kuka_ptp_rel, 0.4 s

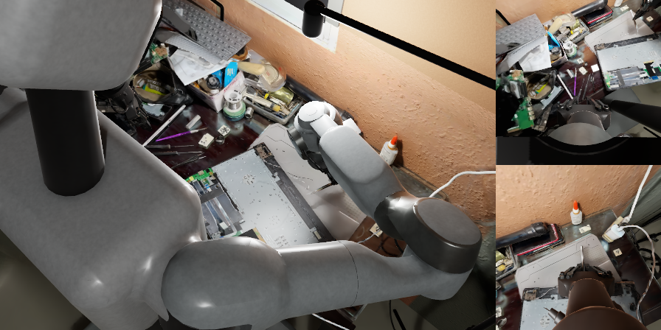R joints 11 54 -71 94 146 3 70, 505 -129 59, 27 -9 -96, -36 -93 -2, 9. L joints 98 41 -17 -129 -105 11 -13, 290 304 131, 23 -13 -96, -50 -87 0, 28. Camera -95 -372 1147, 39 34 -85, 66 -75 0

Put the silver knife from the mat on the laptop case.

R: PTP_REL {A1 2.06, A2 -6.07, A3 -4.58, A4 8.37, A5 -8.59, A6 -15.41, A7 -9.06}
R: GRIP(1.6)
L: GRIP(28.5)
